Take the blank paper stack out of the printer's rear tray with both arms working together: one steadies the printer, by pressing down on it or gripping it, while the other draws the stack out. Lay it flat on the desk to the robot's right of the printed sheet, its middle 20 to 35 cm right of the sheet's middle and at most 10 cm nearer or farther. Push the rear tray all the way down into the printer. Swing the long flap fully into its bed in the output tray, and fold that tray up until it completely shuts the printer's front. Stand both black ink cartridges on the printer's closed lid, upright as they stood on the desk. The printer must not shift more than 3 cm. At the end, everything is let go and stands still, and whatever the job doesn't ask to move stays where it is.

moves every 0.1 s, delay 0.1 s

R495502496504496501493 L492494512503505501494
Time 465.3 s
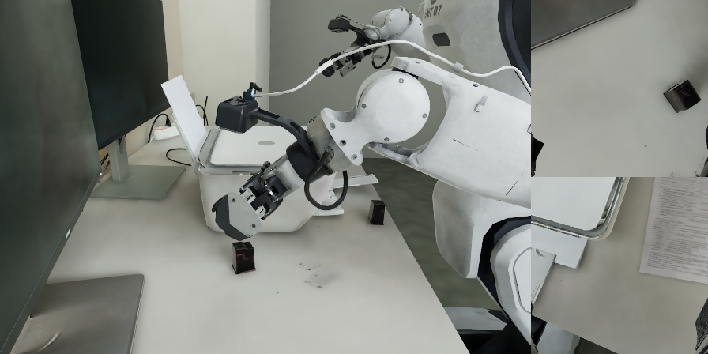C521 R547529533424559474469502595120e652531517 L487560368423562518524502597120e602540321

R491505492507491502493 L485489524506510502494
R485506486511487503483e501490511 L476482533509514503485
R483508484513485504486e501488514 L472480540511517503488
R484512481515481503479 L467476544513519504481
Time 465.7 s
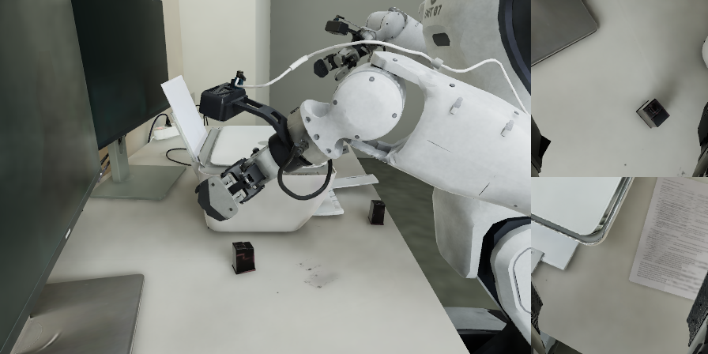C521 R542531529425560471454486588102e651529520 L479555381428556540543491590105e593541323

R482511481516480504486 L466475546513520504487
R479509481516480505479 L465475546513520504481
R479508481516480505486e510443538 L465475547514520504487
R484515480519478503479e504439540 L466476547514520503480
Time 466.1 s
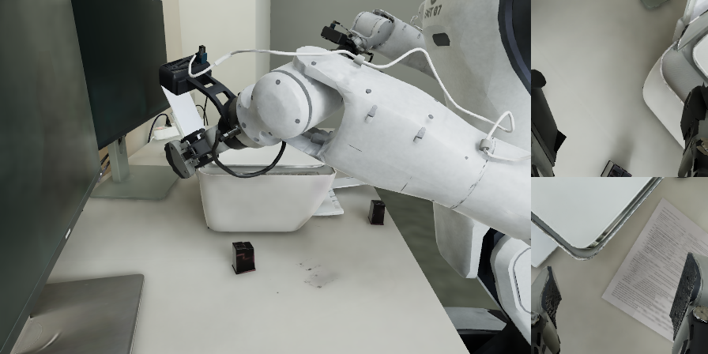C521 R534535522429561465436463567076e648522529 L466545401443541571569477569082e575539331

R484518479520477503486e490454534 L466476547513520503486
R484516479519477502479 L467478547511518503481
R483514481518479503485 L469480547510515502487
R482512482517479504479 L475485545507511501491
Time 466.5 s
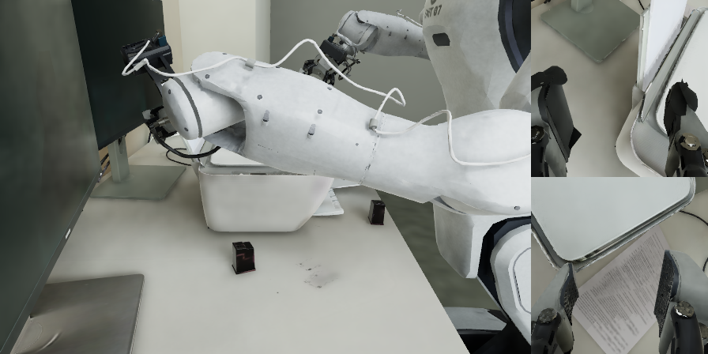C521 R527541515437568463423444529050e643506541 L454536421463524590586471543058e555531344

R481510481517479504486e471476522 L479489542505507501500
R481510482517480504479e469470522 L486494535503504501500
R483513482517480504485 L491498529
R483513483516481504479 L496499516
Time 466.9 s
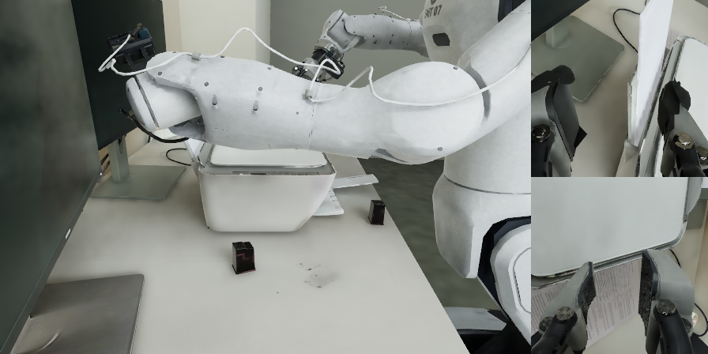C521 R519545509442573463424435491024e630498549 L447533435469519593588470536055e545523354

R483513482515481503486 L499499506e496493497
R485515484513484502482 Le497495493
R488517487511488502488 L499503498
R493518492507492501500
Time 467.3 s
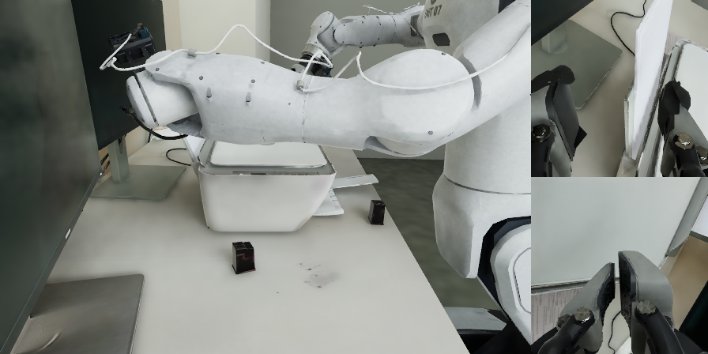C521 R512551504447577465433436462000e619492553 L447533437470519593589470535055e543521355

R496517495503495500500
R499511498
R501505499
hold
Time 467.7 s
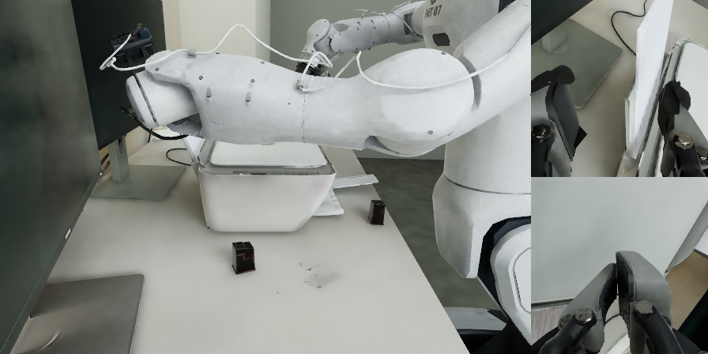C521 R511555502448578465435437457000e614491553 L447533437469519593589470535055e543521355

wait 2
R500506500 L500499505
R501511500 L501498511
R502516500 L502497518500501500490
R501518500 L503497522500501501490
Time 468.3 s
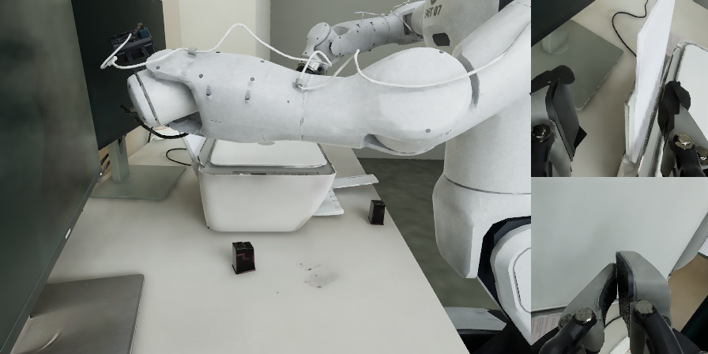C521 R512558502448578464435437457000e614490553 L447533440469520593589470535052e543520357

R501517500 L502496523500500501486
R502516501 L503497522500500500491
R501512501 L503497518500501500492
R501509501 L502498514e496494504
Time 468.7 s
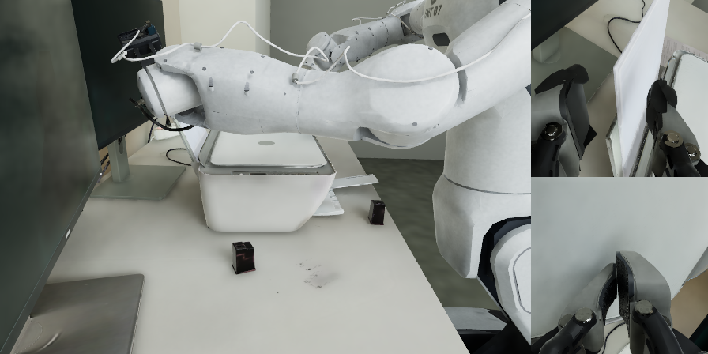C521 R512564502448578464435437457000e612490553 L448531448469520593589471536037e542519360

R500506500 L501498509
R500505500 L501500504
R502504501 L500501501500500500465
R503504501 L500501501500500500465
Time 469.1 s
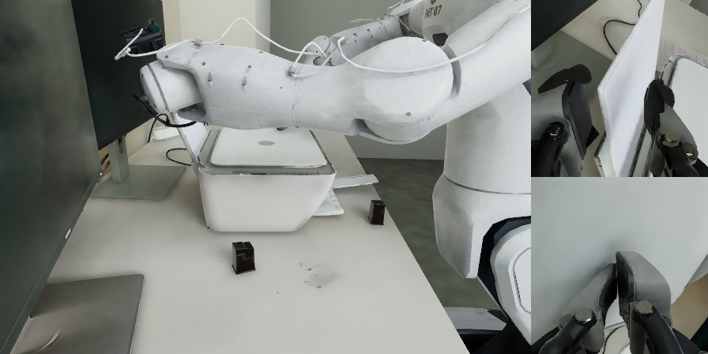C521 R511565502447577464436436457000e612490553 L448531451469519593589471535021e541518361

R503504501 L501500501500500500479
R503504501 L500500500500500500492
R503504501 L500500501500500500492
R502504501 L500501501500500500492
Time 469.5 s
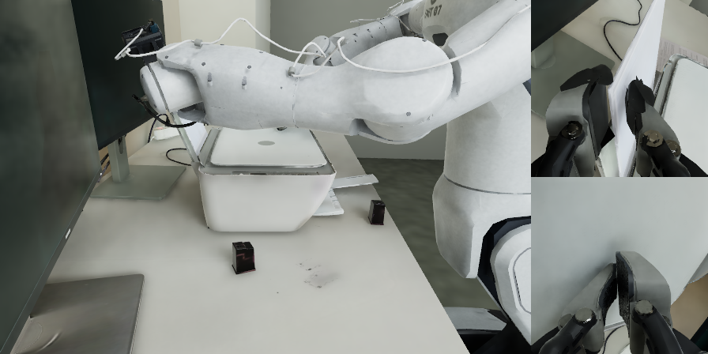C521 R511565502447577464436436457000e612490553 L448531451469519593589471535009e541518361

R502504501
R502504501
R502503501
R502503501
R503504501
R503504501
R502504501
R502503501
R503504501
R503504501
R502503501
R502503501
R502504501
R502504501 L499494500
R503504501 L497489500
R503504501 L495481499500500501492
R502503501 L493475498
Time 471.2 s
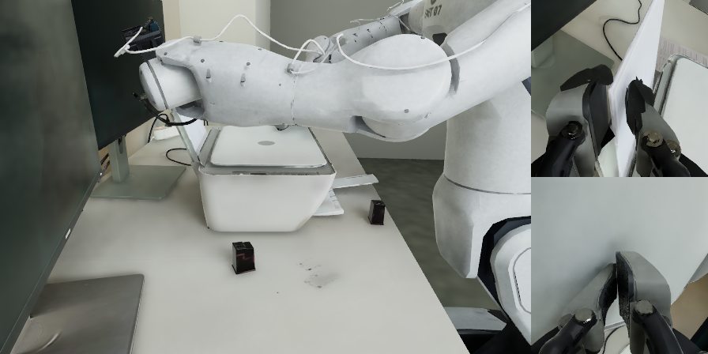C521 R511565502447577464436436457000e611490553 L448529451470521593589471535009e540517362

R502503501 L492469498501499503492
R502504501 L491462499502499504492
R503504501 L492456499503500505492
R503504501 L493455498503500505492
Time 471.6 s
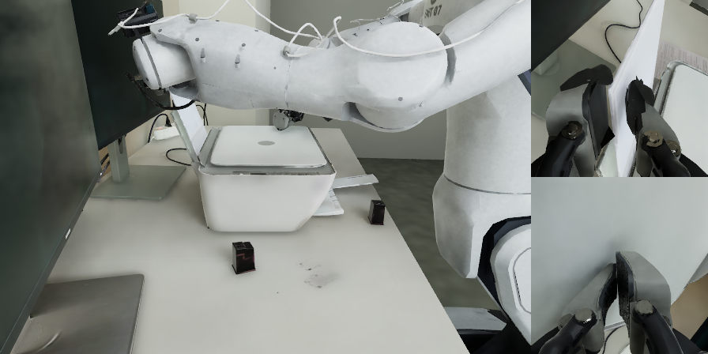C521 R511565502447577464436436457000e611490553 L445520451470521593590474535009e539513362

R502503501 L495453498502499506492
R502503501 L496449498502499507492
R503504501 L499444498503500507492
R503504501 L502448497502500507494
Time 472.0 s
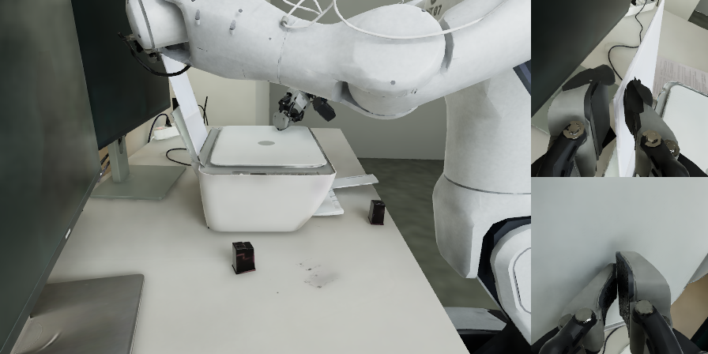C521 R511565502447577464436436457000e611490553 L444502451468517593591480535000e537510361

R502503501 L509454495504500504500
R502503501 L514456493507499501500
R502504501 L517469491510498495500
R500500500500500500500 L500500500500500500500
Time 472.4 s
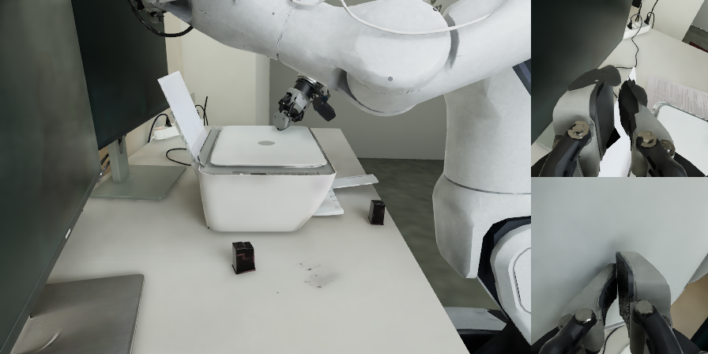C521 R511565502447577464436436457000e611490553 L449486449466509593590476535000e536509359

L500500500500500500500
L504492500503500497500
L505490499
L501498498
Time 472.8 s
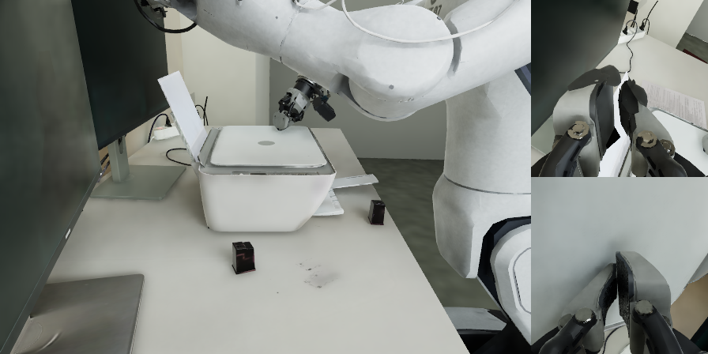C521 R511565502447577464436436457000e611490553 L448486449466510593590476536000e537510358

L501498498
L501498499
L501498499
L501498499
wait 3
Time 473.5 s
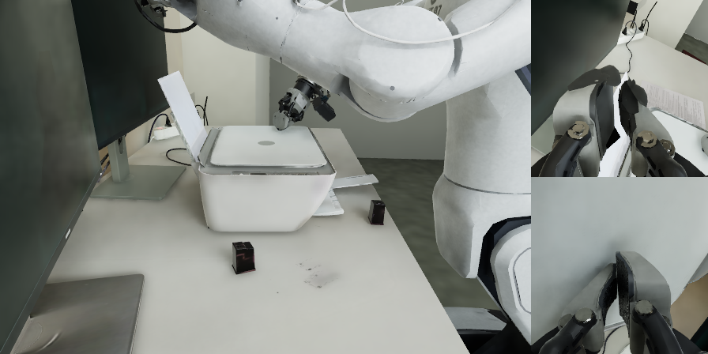C521 R511565502447577464436436457000e612490553 L449486449466509594590476535000e537511357

hold
R501501500 L499510492499500499540
R502502501 L498520484497500497540
R502503501501501499500 L496532477496500496540
R503504501 L496536474496501496526
R503504501 L495542475496501495513
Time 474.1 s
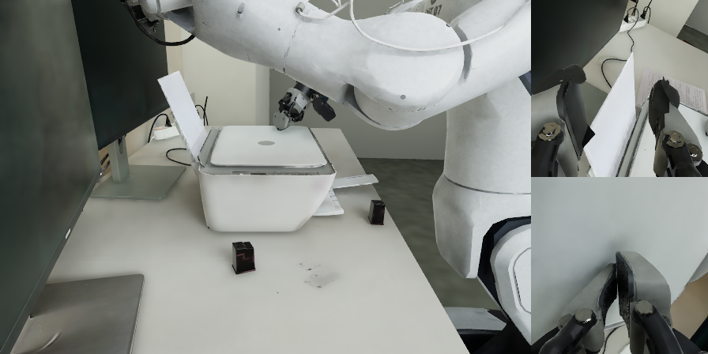C521 R511565502447577465436436457000e612490553 L448497441468515594590474535050e539513354

R503504501 L495544478497500495500
R503504501 L497545485498500496500
R503504501 L497545491
R503504501 L498543498
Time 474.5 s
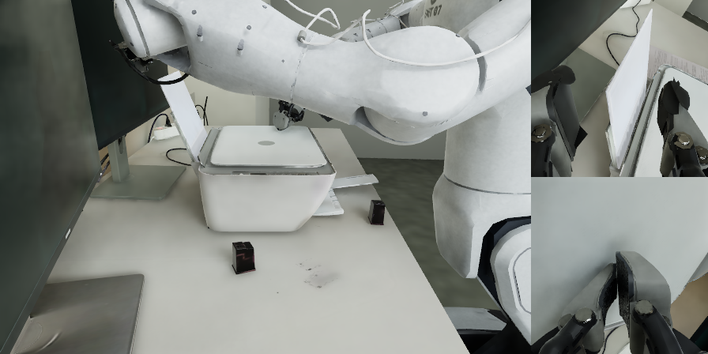C521 R511565502447577465436436457000e612490553 L447513434469518593589471535055e541516351

R503504501 L499540501
R503504501 L500533504
R503504501 L500528504
R503504501 L501516503
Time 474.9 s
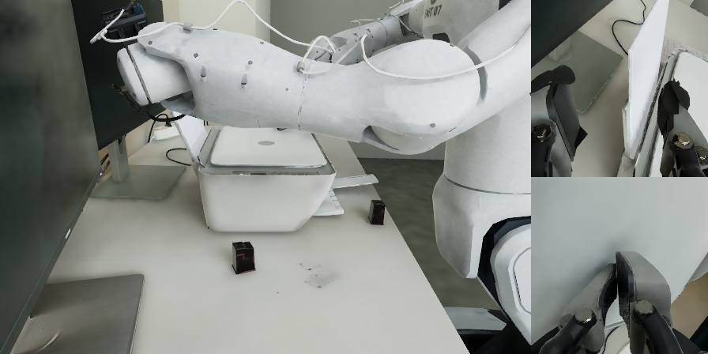C521 R511565502447577465436436457000e612490553 L446526434469519593589471536055e542519352

R503504501 L501507502
R503504501
R503504501
R503504501
R503504501
R503504501
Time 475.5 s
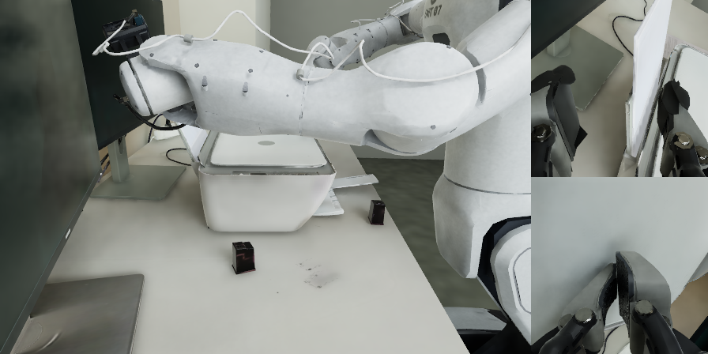C521 R511565502447577465436436457000e612490553 L446528435469519593589470536055e542519353

R503504501
R503504501
R503504501
R503504501
R503504501
R503504501
R503504501 L500500505
R503504501 L500500510
R503504501 L501500516500500500491
R503504501 L501500518500500500491
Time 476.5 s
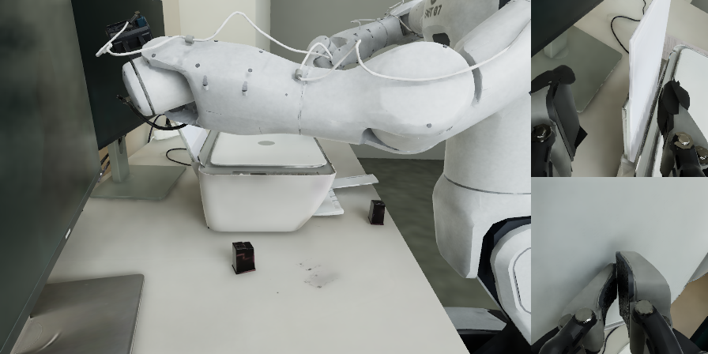C521 R511565502447577465436436457000e612490553 L447529438469519593589471535053e542519355

R503504501 L501500520500500500487
R503504501 L501500520500500500492
R503504501 L501500517500500500492
R503504501 L500500514500500500495
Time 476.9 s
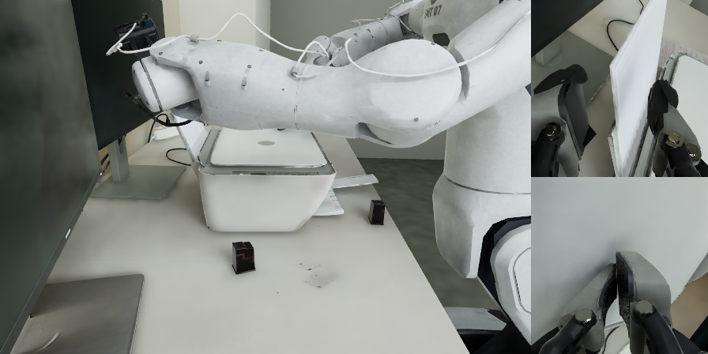C521 R511565502447577465436436457000e612490553 L447529447470519593589471535038e541518359

R503504501 L499500508
R503504501 L499500505
R503504501 L499500501499499500464e498497496
R503504501 L500500500500499500464e499498495
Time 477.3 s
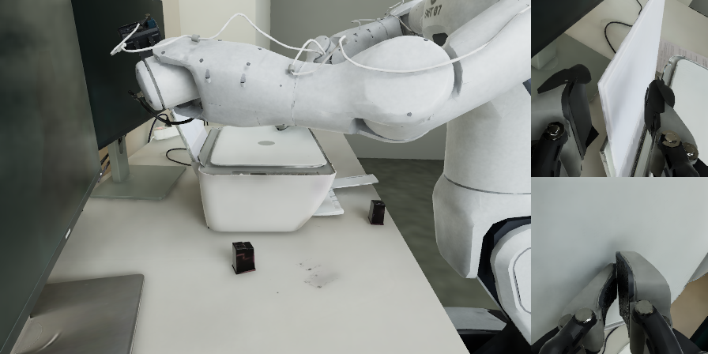C521 R511565502447577465436436457000e612490553 L447529449470519593589471535029e541518361

R503504501 L500500499499500501479
R503504501 L499500499500500500492
R503504501 L499500498500500500492
R503504501 L498500498500499500492
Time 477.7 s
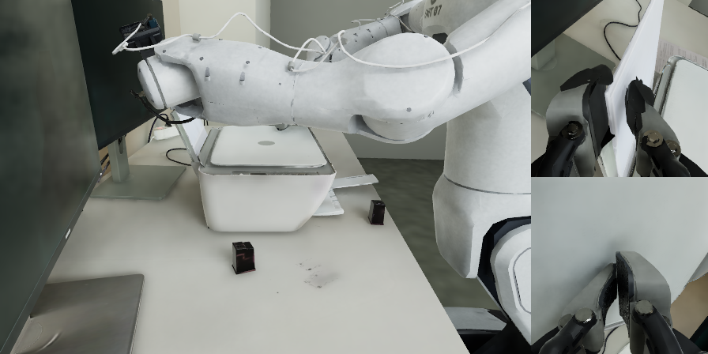C521 R511565502447577465436436457000e612490553 L448529450470519593589471535009e541517360

R503504501
R503504501
R503504501
R503504501
R503504501
R503504501
R503504501
R503504501
R503504501
R503504501
R503504501
R503504501
R503504501
R503504501 L499495500
R503504501 L498489500
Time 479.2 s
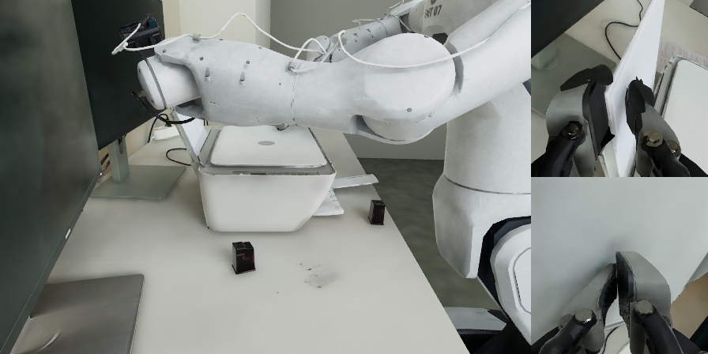C521 R511565502447577465436436457000e612490553 L447529449469519593589471536009e540517360

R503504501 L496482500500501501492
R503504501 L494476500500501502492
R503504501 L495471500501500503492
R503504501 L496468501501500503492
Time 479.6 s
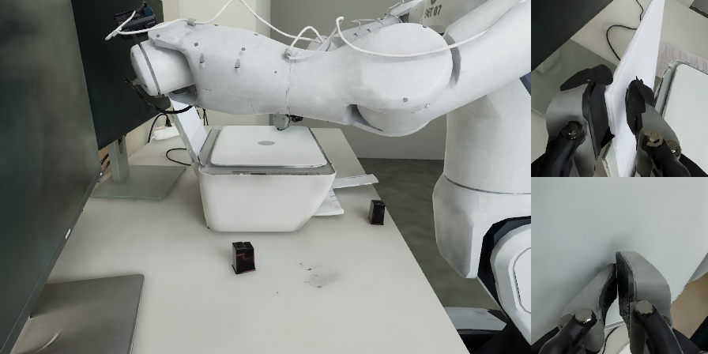C521 R511565502447577465436436457000e612490553 L446523449469520593589472536009e539514360

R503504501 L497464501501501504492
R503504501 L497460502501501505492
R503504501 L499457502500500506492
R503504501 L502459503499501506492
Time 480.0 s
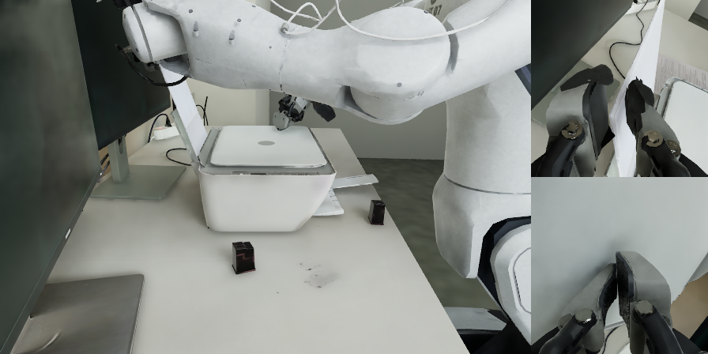C521 R511565502447577465436436457000e612490553 L443509448467518593590477536005e537510359

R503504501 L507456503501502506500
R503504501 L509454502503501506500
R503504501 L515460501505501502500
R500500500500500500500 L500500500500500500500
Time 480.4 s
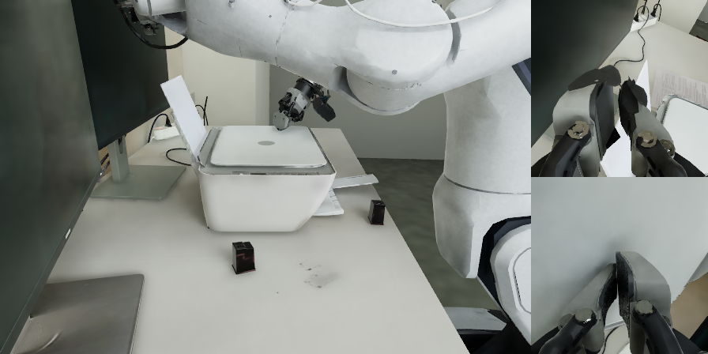C521 R511565502447577465436436457000e612490553 L446490448465512593591481536000e536508357

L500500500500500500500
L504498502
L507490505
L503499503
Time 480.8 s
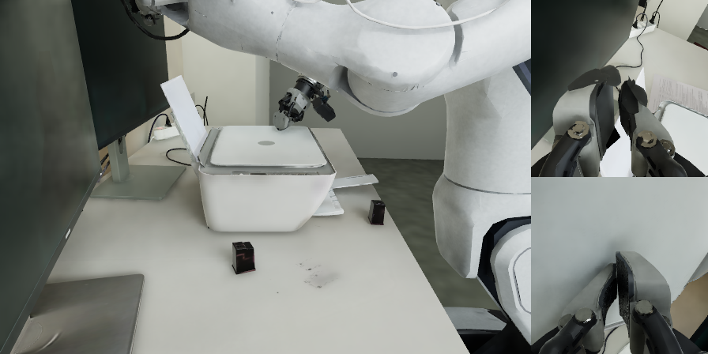C521 R511565502447577465436436457000e612490553 L445490447464512593591481537000e536508357

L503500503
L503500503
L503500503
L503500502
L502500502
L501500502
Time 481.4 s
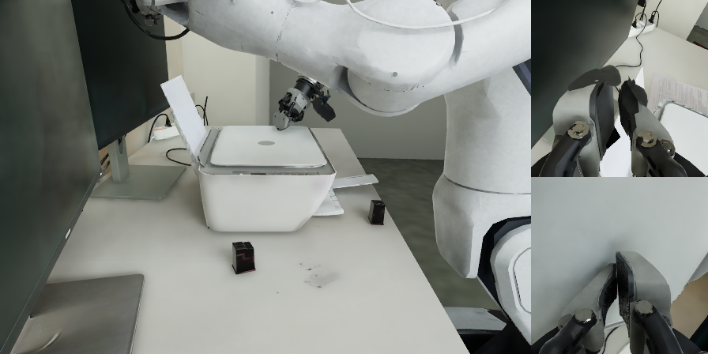C521 R511565502447577465436436457000e612490553 L445490447465512593591481537000e536508357

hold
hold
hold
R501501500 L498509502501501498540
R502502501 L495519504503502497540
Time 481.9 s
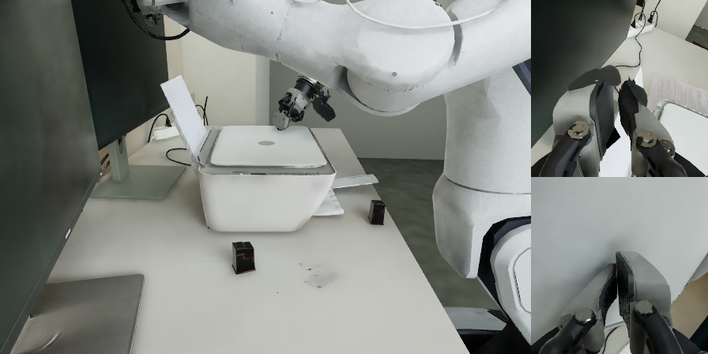C521 R511565502447577465436436457000e612490553 L445491448466512593591480536009e536508358

R503503501500500499500 L492530506504502495540
R503504501 L490537507504502493521
R503504501 L492540508504503493508
R503504501 L494540507504503494500
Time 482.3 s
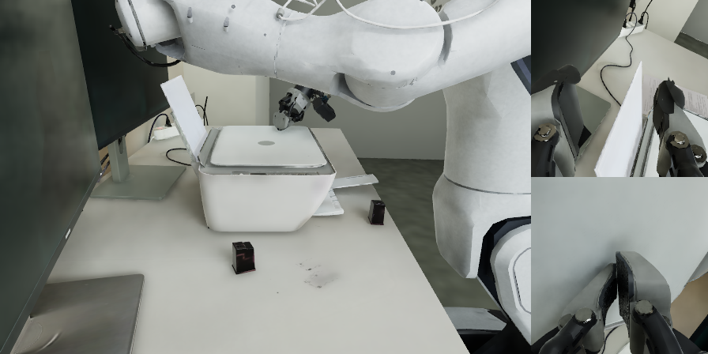C521 R511565502446577465436436457000e612490553 L442503451471507595591471530049e536507363

R503504501 L498539505502502495500
R503504501 L502537503501502496500
R503504501 L507533502501502498500
R503504501 L510532500500502499500
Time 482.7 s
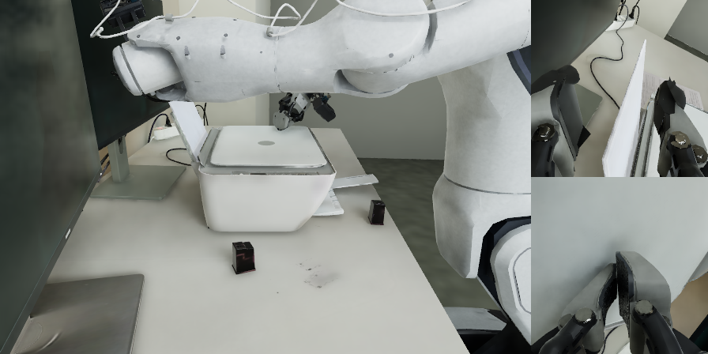C521 R511565502446577465436436457000e612490553 L443517452474505597591466526049e535505368

R503504501 L511529500500502500490
R503504501 L510528500500501500490
R503504501 L509522501500501500489
R503504501 L508518500500502499494
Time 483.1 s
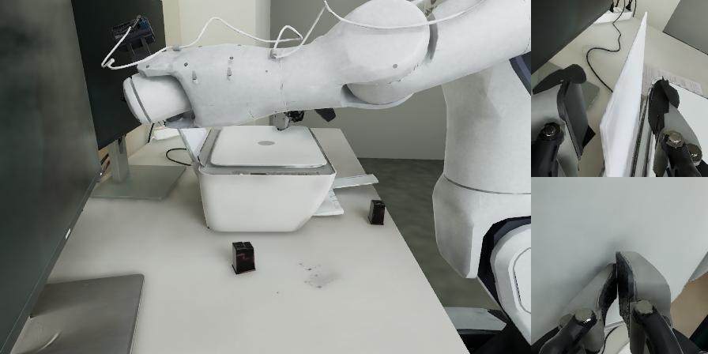C521 R511565502446577465436436457000e612490553 L447527453476504597591467524039e537508369

R503504501 L505511500
R503504501 L502510498
R503504501 L501507498499500500464
R503504501 L500504498499500500464
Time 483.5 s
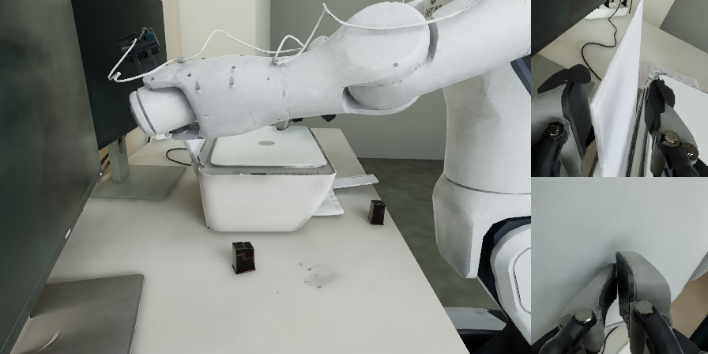C521 R511565502446577465436436457000e612490553 L448529453478504597591466522029e537509368

R503504501 L499502499500500500478
R503504501 L500502499500500500495
R503504501 L500502499499500500495
R503504501 L500502499499500500495
